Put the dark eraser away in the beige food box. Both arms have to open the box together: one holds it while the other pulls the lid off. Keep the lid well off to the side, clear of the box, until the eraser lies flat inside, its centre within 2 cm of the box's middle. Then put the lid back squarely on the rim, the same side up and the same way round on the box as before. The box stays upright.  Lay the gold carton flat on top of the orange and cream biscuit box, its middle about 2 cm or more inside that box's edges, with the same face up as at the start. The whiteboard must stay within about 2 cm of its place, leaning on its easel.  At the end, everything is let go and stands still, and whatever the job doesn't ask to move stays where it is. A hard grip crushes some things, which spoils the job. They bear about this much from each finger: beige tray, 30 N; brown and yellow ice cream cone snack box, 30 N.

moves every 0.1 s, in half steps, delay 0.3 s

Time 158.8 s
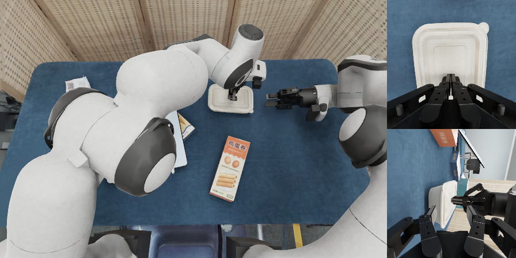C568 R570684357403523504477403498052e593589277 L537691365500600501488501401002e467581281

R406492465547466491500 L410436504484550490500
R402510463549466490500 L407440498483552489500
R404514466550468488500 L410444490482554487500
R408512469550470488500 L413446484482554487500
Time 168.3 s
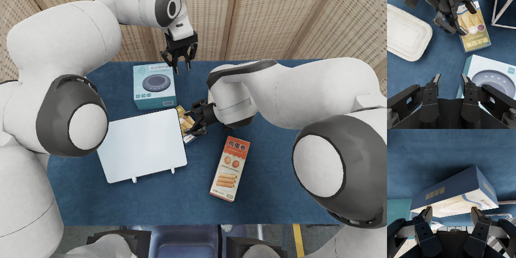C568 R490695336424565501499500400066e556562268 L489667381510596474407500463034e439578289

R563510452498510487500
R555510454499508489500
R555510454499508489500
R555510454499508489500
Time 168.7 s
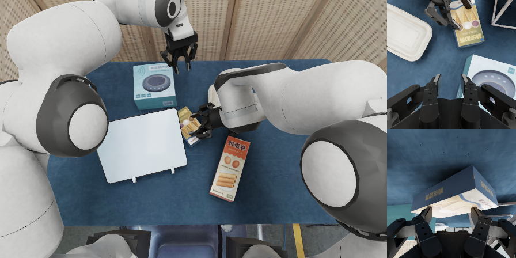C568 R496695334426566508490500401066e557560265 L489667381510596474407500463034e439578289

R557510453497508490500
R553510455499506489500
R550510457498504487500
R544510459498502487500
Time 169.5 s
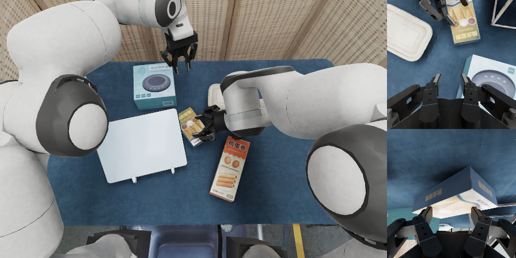C568 R499695333426567513484500401066e558558263 L489667381510596474407500463034e439578289

R540510459497500490500
R540510459497500490500
R540510459497500490500
R540510459497500490500
R540510459497500490500
R540510459497500490500
R500500500500500500500
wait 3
R502504499
R502508499
R513510495500500496500
R524510490499500494500
R537510485499500489500
R549510482497500486500
R553510480497500486500
R560510476497500481500
R568510474497500481500
R573510471496500479500
R574512469495500478500
R575512466495500478500
R573512462495498478500
R572510461495498478500
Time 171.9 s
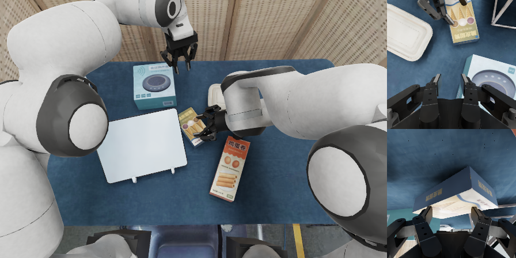C568 R501695333427568513483501401066e558558262 L489667381511596474407500463034e439578289

R568510461494498480500
R560510460495498482500
R554510461494498485500
R550510461494496485500
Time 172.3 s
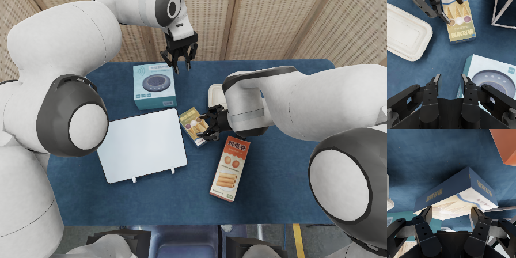C568 R504695333430570513482501402066e558557261 L489667381511596474407500463034e439578289

R548510462494496485500
R548510462495496487500
R546510463495496487500
R546510463495496487500
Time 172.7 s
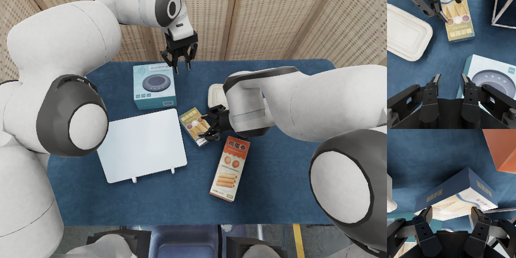C568 R505695333431571514482501402066e558556261 L489667381511596474407500463034e439578289

R546510463495496487500
R546510463495496487500
R546510463495496487500
R546510463495496487500
R546510463495496487500
R546510463495496487500
R500500500500500500500
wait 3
R500490500
R500478500
R504458495499502498468
R507436492499502498468
R511436481494512492468 L510512479502494508494
R515442468487520484483 L517522460504488516494
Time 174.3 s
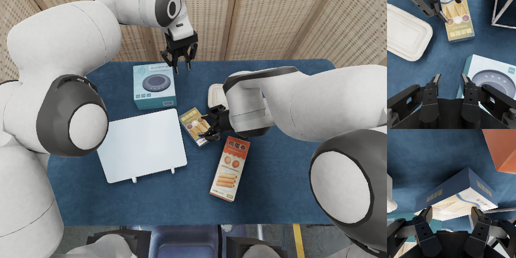C568 R505695333431571514482501402066e558556261 L489667381511596474407500463034e439578289

R516454453482526478500 L525532435504482525494
R515460445479530473500 L523538418506480533500
R513464442479530473500 L516536409508480537500
R514464443479530473500 L507532409510480537500
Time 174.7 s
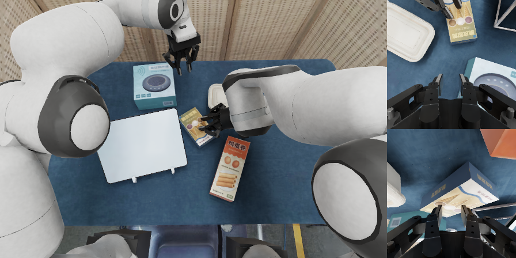C568 R507692334434573516475499403034e556554257 L492669379510596474409498459028e440578289

R517466446481530472500 L490532420509484531500
R521466449481532472500 L477536433508488525500
R521468449481532472500 L461542450506492517500
R521468449481534472500 L451546462505496511500
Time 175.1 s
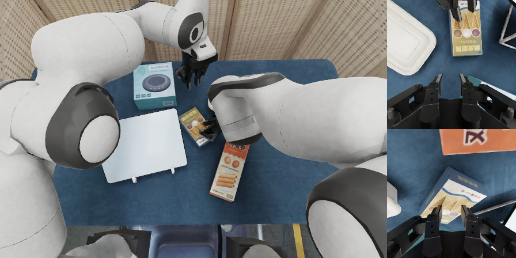C568 R508691329447583518460494409034e552550251 L499677368498597475415485450028e446574285

R523468448481534472500 L449548470505498506500
R524468450483532475500 L452544473505500506500
R523468457488524481500 L460530475505500504500
R525470458487526480500 L470512482505502504500
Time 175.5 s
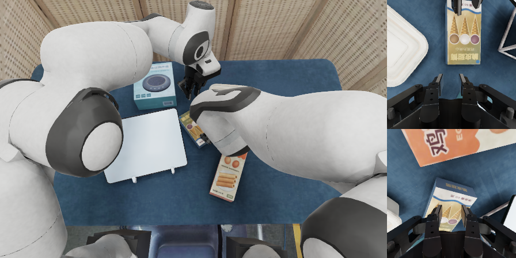C568 R509691325462591516444491418034e548548247 L498684361492597476418480446028e447572283

R529472456485528476500 L475500486505502504500
R525472460490524480500 L479492490505502504500
R521472458491524482500 L479490490505500504500
R523472457491522482500 L479490490505500504500
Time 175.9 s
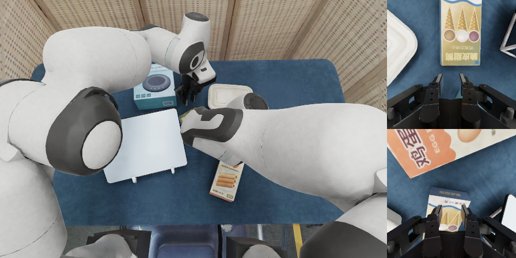C568 R510691322472595513435491425034e547547243 L495690359492597476419480445028e447572283

R525472456488524481500 L479492490505500504500
R525478458489520483500 L481492489
R525482460490518485500 L486496489
R526486462490516485500 L492498493
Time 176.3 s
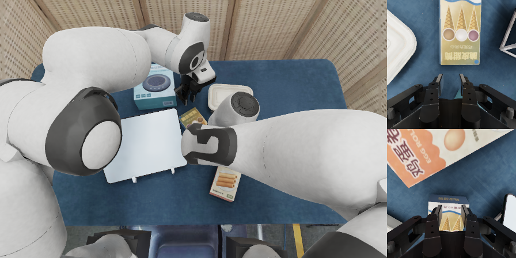C568 R511691319483598510425493434034e546546241 L494690360491597477419479446028e447572283

R523486466491512487500 L498500496
R520484469495510489500
R520482474495506491500 L504504503
R519480477496506493500 L504504503
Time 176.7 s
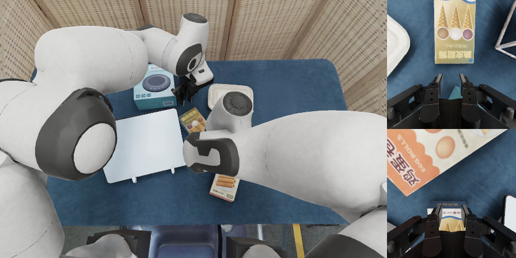C568 R512692317488599507420495440034e546546241 L492688358490597478419479445028e446570281

R519480477496504493500 L504504503
R519480477496504493500 L504504503
R517478480499504494500 L504504503
R511478487 L504504503
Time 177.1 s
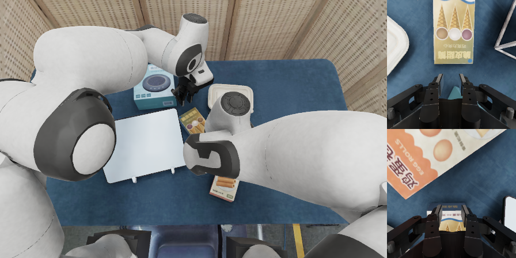C568 R512692316489599506419495441034e546546241 L492688358489597478419479445028e446569281

R507480492 L504504503
R504486498 L504504503
R501494502 L504504503
L504502503
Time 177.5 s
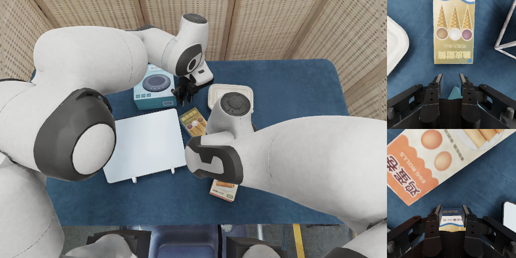C568 R514691314492600504418496442034e547545238 L492688358490597478419479445028e446569281

R499506503 L504502503
R499508503 L502500504
R497506504 L502500504
R497506504 L502500504
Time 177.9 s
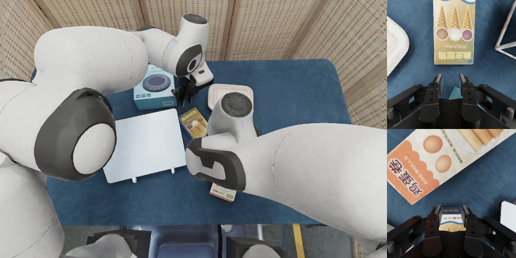C568 R515689313493600506418497443034e547544235 L492689358490597478419479445028e446569281

R497506504 L502500504
R497506504
R497506504
R497506504
R497506504
R497506504
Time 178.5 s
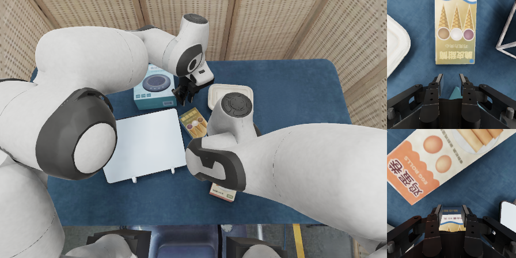C568 R515689313493600506418497443034e547544235 L492689358490597478419479445028e446570282

R498504505
R496502506
R497500508
R498498505
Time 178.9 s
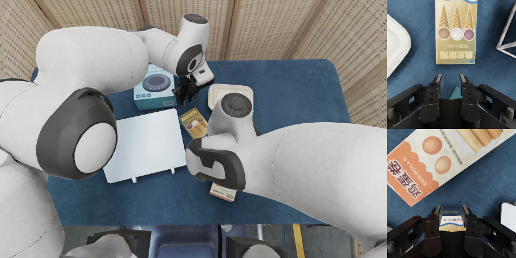C568 R515689313493600505418497443034e547544235 L492689358490597478419479445028e446570282

hold
hold
hold
hold
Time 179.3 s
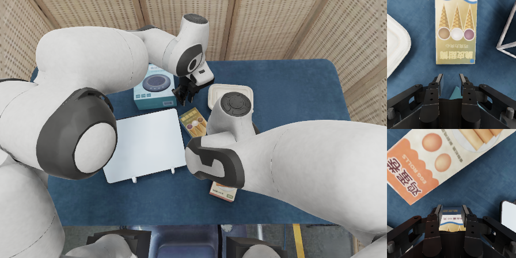C568 R514690313492600505418497443034e547544236 L492689358490597478419479445028e446570282

R496518500 L496516493
R492538502 L495534489
R489554501 L493548486
R487562500 L494556483
R487560502 L494554485
R489552505 L494548488
